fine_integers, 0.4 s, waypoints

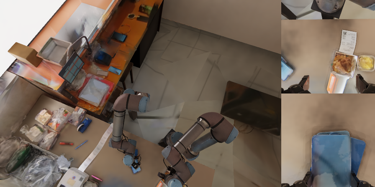R 408 118 66, -2 4 -100, -82 57 3, 73. L 300 407 316, 0 0 -100, -34 94 0, 88. Camera 296 129 1608, -26 -24 -93, -68 73 0
40804,11819,6609,-14462,27842,626,7255,29976,40730,31580,5395,-30933,30,8760

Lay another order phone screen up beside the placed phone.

41124,8902,13192,-13826,28198,620,5221,29972,40756,31594,5389,-30930,29,8760
